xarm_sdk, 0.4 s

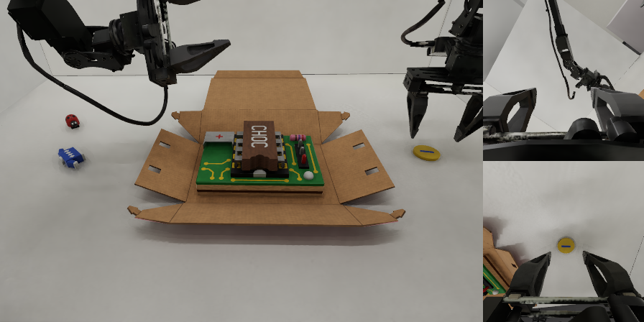R 337 -334 55, 0 0 -100, -18 -98 0, 67. L 326 43 237, -3 -98 19, -57 -13 -81, 67. Camera -110 -3 320, 80 2 -60, 2 -100 -1
right.set_servo_cartesian([336.6, -333.9, 54.8, 179.9, 0.1, -10.3])
right.set_gripper_position(840)
left.set_servo_cartesian([325.8, 43.4, 237.3, -77.1, -33.9, 170.7])
left.set_gripper_position(839)

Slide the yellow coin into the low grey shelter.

right.set_servo_cartesian([337.9, -335.8, 57.0, 179.8, 0.2, -9.9])
right.set_gripper_position(850)
left.set_servo_cartesian([340.2, 28.2, 258.9, -62.6, -50.6, 154.9])
left.set_gripper_position(846)
